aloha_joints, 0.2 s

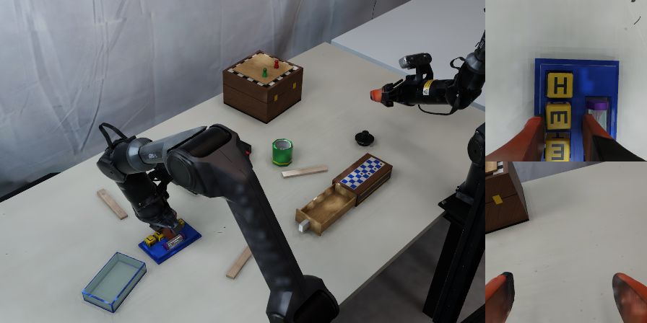R joints -30 94 -15 -31 -49 23, 322 -388 106, 89 -8 -45, -19 -96 -20, 71. L joints 12 129 -87 -20 63 104, 399 260 26, -8 -29 -95, -100 1 9, 26. Camera -301 715 870, 56 -54 -63, -70 -72 0
[0.207, 2.245, -1.526, -0.346, 1.099, 1.816, 0.26, -0.526, 1.642, -0.255, -0.535, -0.852, 0.398, 0.71]

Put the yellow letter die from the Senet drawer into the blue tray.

[0.211, 2.223, -1.535, -0.345, 1.119, 1.811, 0.32, -0.526, 1.642, -0.255, -0.535, -0.852, 0.398, 0.71]
